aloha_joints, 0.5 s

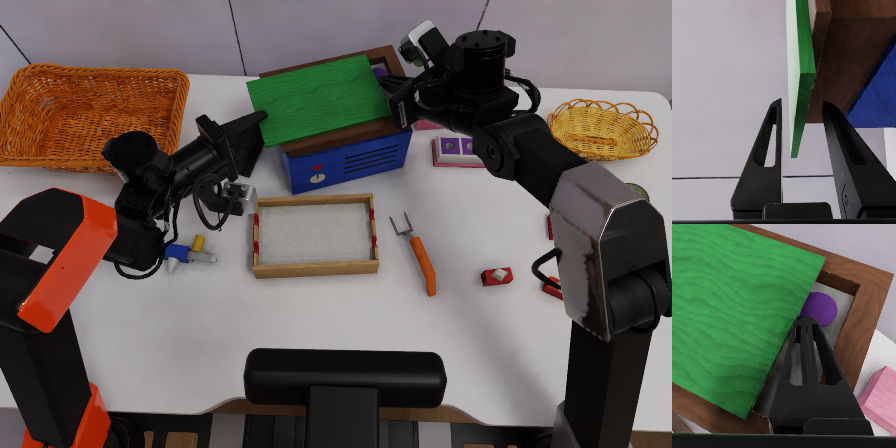R joints 22 124 -99 1 19 -10, 516 -58 162, 64 63 -44, 70 -72 0, 0. L joints -16 115 -41 -77 -33 89, 440 121 153, 68 -73 -1, -2 0 -100, 24. Camera 18 8 744, 41 0 -91, 4 -100 2
[-0.273, 2.004, -0.708, -1.346, -0.583, 1.557, 0.26, 0.390, 2.158, -1.721, 0.014, 0.337, -0.170, 0.00]

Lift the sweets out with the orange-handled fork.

[-0.273, 2.002, -0.711, -1.344, -0.583, 1.555, 0.00, 0.424, 2.037, -1.673, 0.078, 0.284, -0.141, 0.17]
